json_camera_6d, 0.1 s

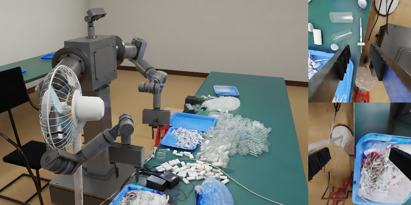R -129 356 1408, -1 94 34, 95 11 -29, 96. L 12 208 1790, -2 98 21, -99 -5 14, 30. Camera 900, 0 -94 -34
{"right": {"position": [-0.129, 0.356, 1.408], "rotation": [0.315, -0.316, 0.895, 0.949, 0.112, -0.295], "gripper": 0.096}, "left": {"position": [0.012, 0.208, 1.790], "rotation": [-0.149, 0.200, -0.968, -0.989, -0.051, 0.141], "gripper": 0.030}}

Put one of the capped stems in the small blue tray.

{"right": {"position": [-0.129, 0.356, 1.408], "rotation": [0.315, -0.316, 0.895, 0.949, 0.112, -0.295], "gripper": 0.096}, "left": {"position": [0.011, 0.213, 1.792], "rotation": [-0.147, 0.200, -0.969, -0.989, -0.051, 0.140], "gripper": 0.029}}
